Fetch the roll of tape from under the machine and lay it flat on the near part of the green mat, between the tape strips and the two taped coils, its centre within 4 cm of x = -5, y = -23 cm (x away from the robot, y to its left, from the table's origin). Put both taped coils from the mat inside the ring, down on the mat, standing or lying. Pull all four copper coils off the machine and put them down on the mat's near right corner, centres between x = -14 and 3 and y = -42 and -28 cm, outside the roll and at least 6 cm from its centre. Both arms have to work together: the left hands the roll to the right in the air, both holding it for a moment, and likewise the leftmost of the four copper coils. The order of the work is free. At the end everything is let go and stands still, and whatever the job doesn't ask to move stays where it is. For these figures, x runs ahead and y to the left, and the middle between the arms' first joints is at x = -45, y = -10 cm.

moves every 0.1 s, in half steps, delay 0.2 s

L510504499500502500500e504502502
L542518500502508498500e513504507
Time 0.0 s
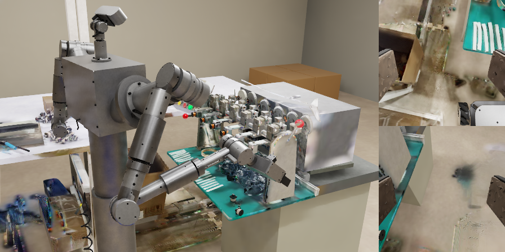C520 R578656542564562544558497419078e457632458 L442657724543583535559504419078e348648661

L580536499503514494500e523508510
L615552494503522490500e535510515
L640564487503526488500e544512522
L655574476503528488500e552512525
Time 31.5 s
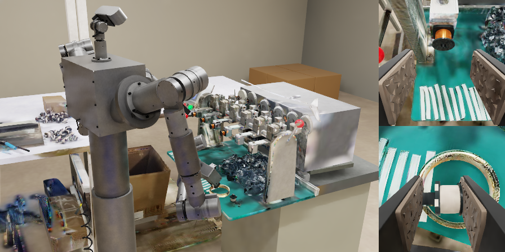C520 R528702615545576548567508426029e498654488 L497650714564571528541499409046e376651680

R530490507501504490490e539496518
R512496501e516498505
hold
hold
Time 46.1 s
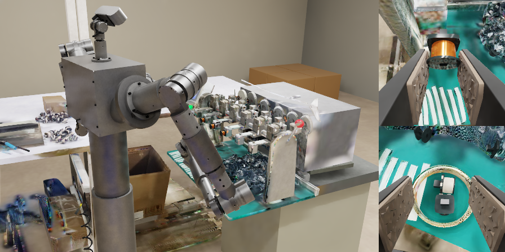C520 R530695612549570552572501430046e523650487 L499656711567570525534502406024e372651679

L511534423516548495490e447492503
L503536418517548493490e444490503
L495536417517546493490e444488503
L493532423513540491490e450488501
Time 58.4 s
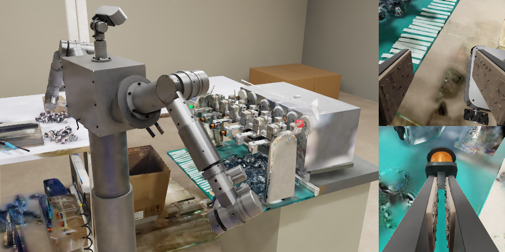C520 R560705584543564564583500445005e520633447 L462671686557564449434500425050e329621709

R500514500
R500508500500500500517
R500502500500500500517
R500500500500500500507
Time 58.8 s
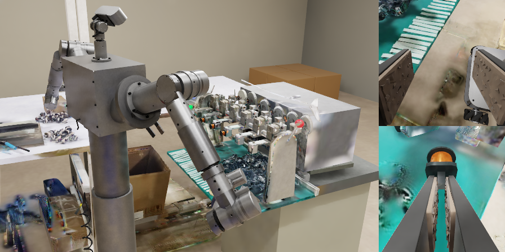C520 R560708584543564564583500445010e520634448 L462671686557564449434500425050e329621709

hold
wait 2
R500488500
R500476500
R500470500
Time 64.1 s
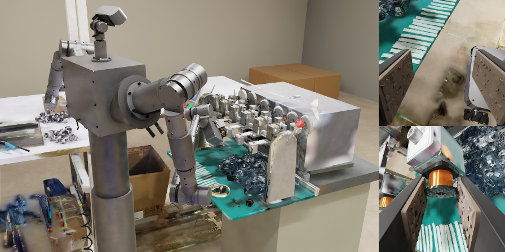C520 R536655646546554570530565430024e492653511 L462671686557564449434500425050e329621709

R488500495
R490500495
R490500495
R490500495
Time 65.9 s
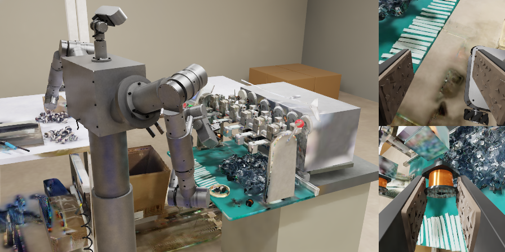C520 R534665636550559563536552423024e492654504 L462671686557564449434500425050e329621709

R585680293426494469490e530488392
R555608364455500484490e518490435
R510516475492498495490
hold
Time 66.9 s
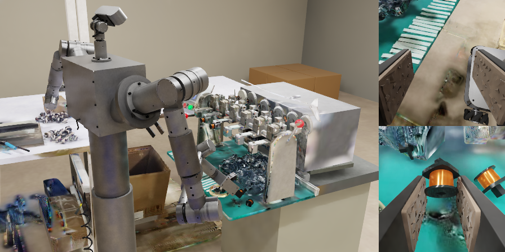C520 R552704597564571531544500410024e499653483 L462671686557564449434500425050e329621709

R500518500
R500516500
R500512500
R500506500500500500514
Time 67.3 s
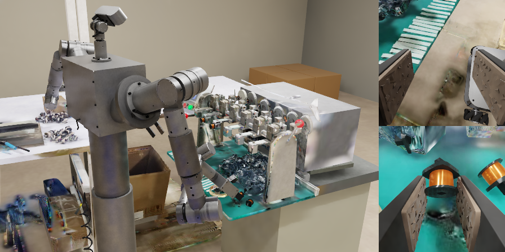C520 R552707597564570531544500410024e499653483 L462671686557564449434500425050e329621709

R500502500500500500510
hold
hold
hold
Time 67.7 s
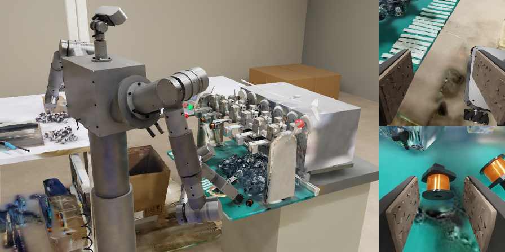C520 R552708597564570531544500410035e499653483 L462671686557564449434500425050e329621709

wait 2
R500488500
R500476500
R500472500
R500476500
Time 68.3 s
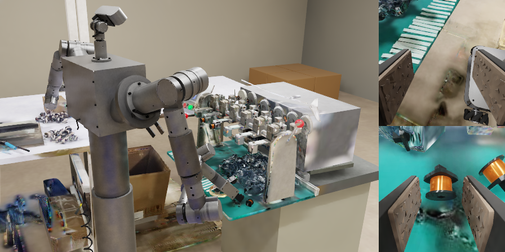C520 R552707597564570531544500410034e499653483 L462671686557564449434500425050e329621709

R498476498500500500512
R496474498500500500512
R496472498
R496474498
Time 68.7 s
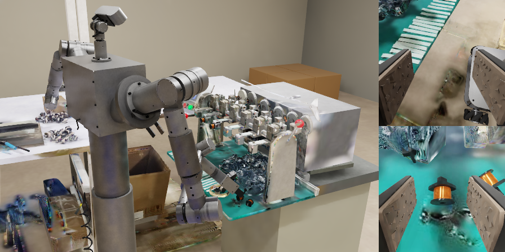C520 R552701597564570532544500410044e499653483 L462671686557564449434500425050e329621709

R498486498
R498496500
hold
hold
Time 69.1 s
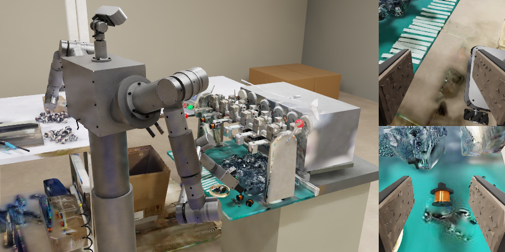C520 R552697597564570532544500410046e499653483 L462671686557564449434500425050e329621709

R499498508502500502500e504500504
R491488529510500503500e519502514
R480474560518500504500e538502528
R470460586524498506500e556502545
R462448605529496509500e569500559
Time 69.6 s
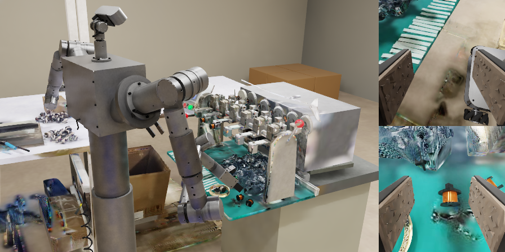C520 R550696601563570535544505410046e501653485 L462671686557564449434500425050e329621709

R455440614531496511500e580494570
R447434618533496513500e589484582
R443428617533496515500e594474589
R442426611531496515500e596462597
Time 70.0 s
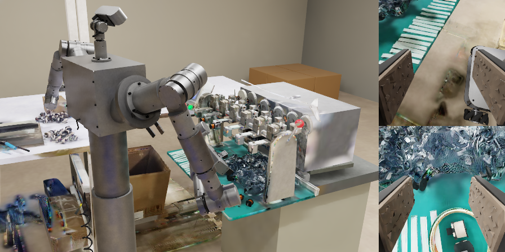C520 R541685623557565551544529415046e516652498 L462671686557564449434500425050e329621709

R445428601529496513500e593452599
R450432590527496512500e589440599
R459434579523498512500e582430596
R468438567519500512500e570424593
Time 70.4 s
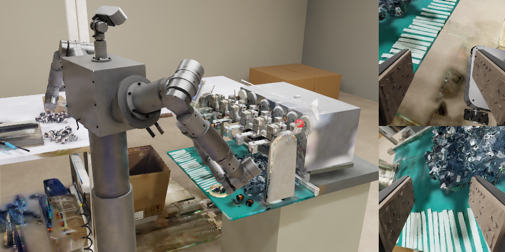C520 R528670645548558566540553425046e535643517 L462671686557564449434500425050e329621709

R477442558517502510500e560422586
R486448549515504507500e549422575
R492454539513504507500e541428562
R497462530510502505500e530438547
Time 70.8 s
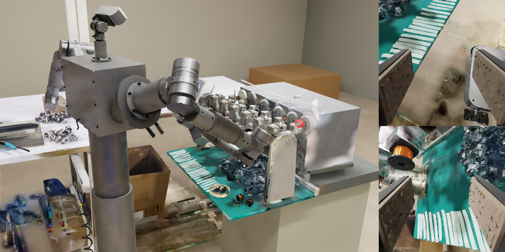C520 R521659658543552573533566433046e549629535 L462671686557564449434500425050e329621709

R502472522508502503500e521454534
R503482512e510472521
R502492504e503488508
hold
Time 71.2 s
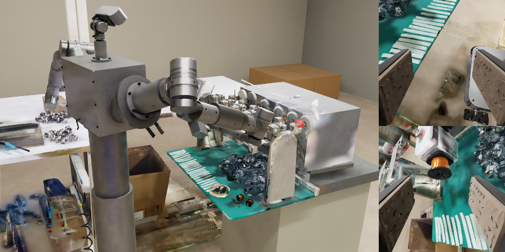C520 R521652664543549576529572437046e555618544 L462671686557564449434500425050e329621709

hold
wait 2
R505506507
R511510515
R514512517e477536484
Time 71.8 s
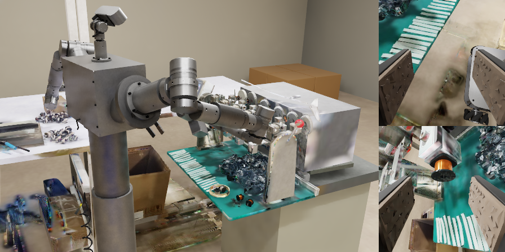C520 R521652664543549576529572437046e555617545 L462671686557564449434500425050e329621709

R515512515e470548477
R511518513
R509514515
R505506511e471534485
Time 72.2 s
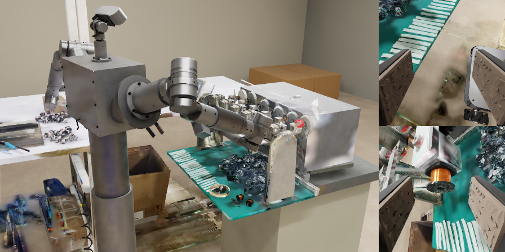C520 R525654668543549576528572437046e552622542 L462671686557564449434500425050e329621709

R503504506e462546478
R502510504
R502504504500502502460
R500500502500500500460e490510497
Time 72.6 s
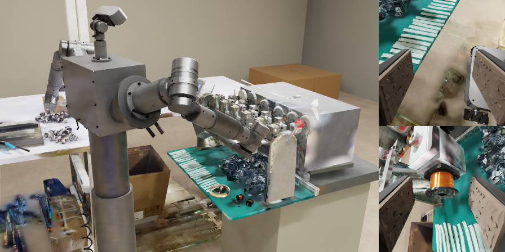C520 R526655670543549576529572437046e548627540 L462671686557564449434500425050e329621709

R498500500500500500473e490510495
R500500500500500500477
R500500500500500500477
R500500500500500500477
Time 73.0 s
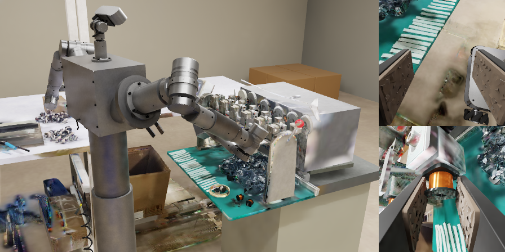C520 R526656670544549576528572437024e546629540 L462671686557564449434500425050e329621709

R494500497
R488500495
R486500495e469528487
R490500495e463534483
R490502495
R488502495
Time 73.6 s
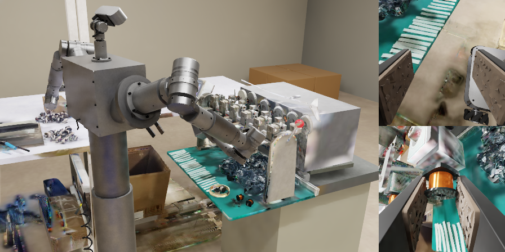C520 R524656670544549575529572437024e543631539 L462671686557564449434500425050e329621709

R490500495
R492500495e475520488
R492500497e469524487
R492502497
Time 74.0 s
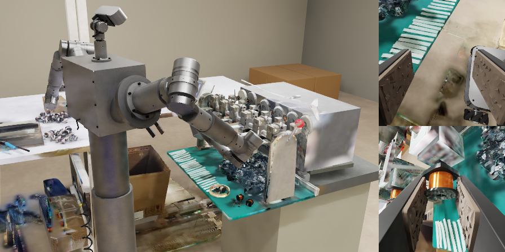C520 R522655669544549576528572437024e540634538 L462671686557564449434500425050e329621709

R490490495
R487480493
R488484495
R496494500e484510497
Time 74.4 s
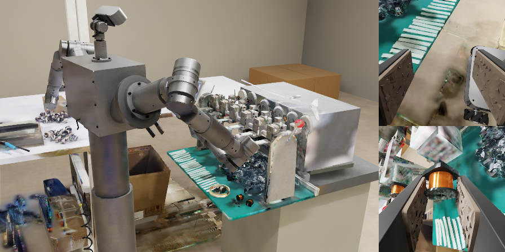C520 R520655667544549575528572437024e536637536 L462671686557564449434500425050e329621709

Re486510495
hold
hold
hold
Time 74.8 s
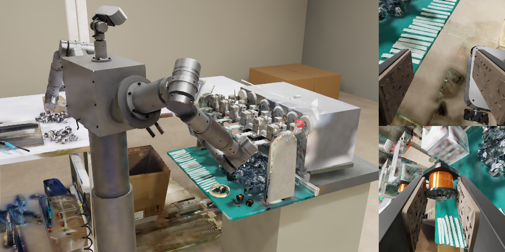C520 R519653667544549576528572437024e535638536 L462671686557564449434500425050e329621709

R521528470493502493490e510506477
R570596388472504479490e537514419
R618672282445504467490e562516347
R583620343462504478490e540508389
R573626298454502480490e536498367
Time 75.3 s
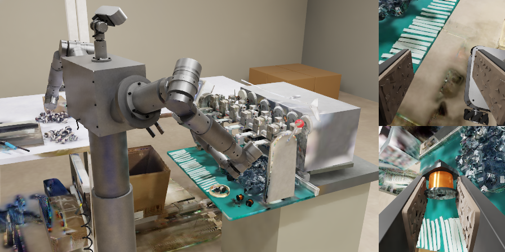C520 R528666651550554568535559427024e539639525 L462671686557564449434500425050e329621709

R576658194430496472490e541482311
R552612278449500483490e524484368
R530568320461498488490e513476397
R517554337465496491490e510476409
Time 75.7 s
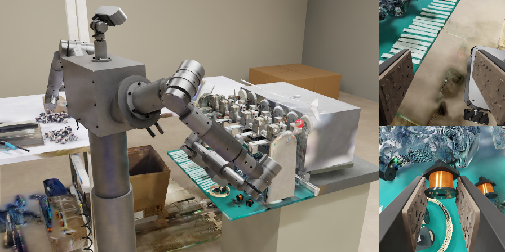C520 R545695602561567543542519411024e548638494 L462671686557564449434500425050e329621709

R511536401478500496490e505486446
R501504484
hold
hold
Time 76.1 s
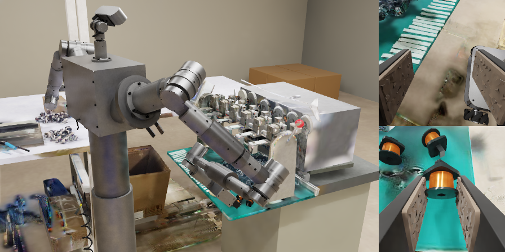C520 R547704578563571531543501410024e549635481 L462671686557564449434500425050e329621709

hold
R500506500
R500514500
R500518500e473514484
R500518500e468516477
R498518498
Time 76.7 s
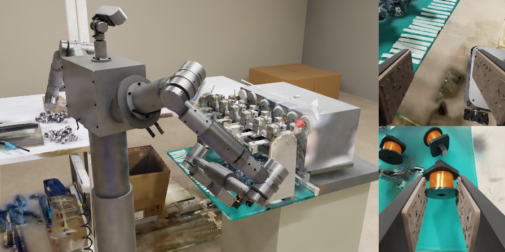C520 R547705579564570532544501410024e549636480 L462671686557564449434500425050e329621709

R500514498
R500506500500500500514
R500502500500500500510e487506491
Re487506491
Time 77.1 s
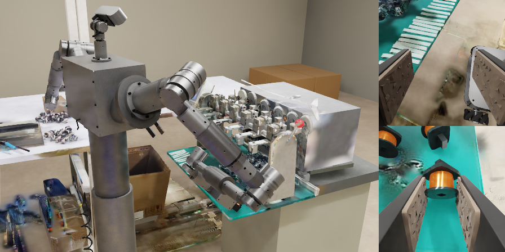C520 R548708579563571531544501410026e545638478 L462671686557564449434500425050e329621709

hold
hold
hold
hold
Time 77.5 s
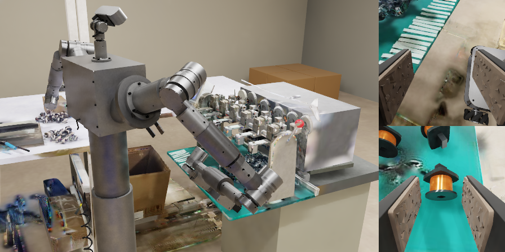C520 R548708579564570532544501410034e543638477 L462671686557564449434500425050e329621709

R500488500
R500476500
R500472500
R500476500e491502489
R498476500500500500512e487504489
R494474497500500500512
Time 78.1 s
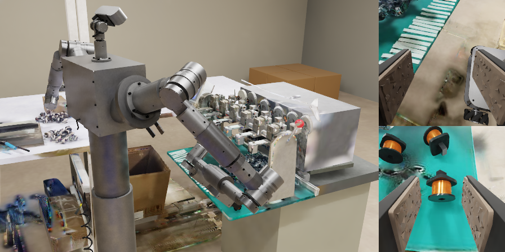C520 R547704579563571531544501410034e544638477 L462671686557564449434500425050e329621709

R494472497
R496474498
R498486498
R500496500
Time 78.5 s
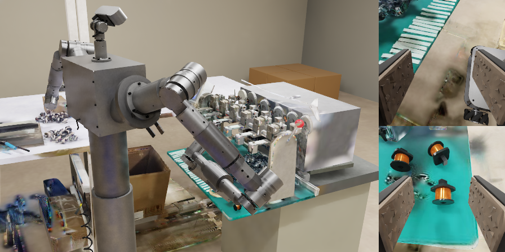C520 R547699579564570532544501410046e543638476 L462671686557564449434500425050e329621709

hold
hold
R499494534508502501500e500506520
R495472624530504507500e501520574
R481438733555506513500e497528644
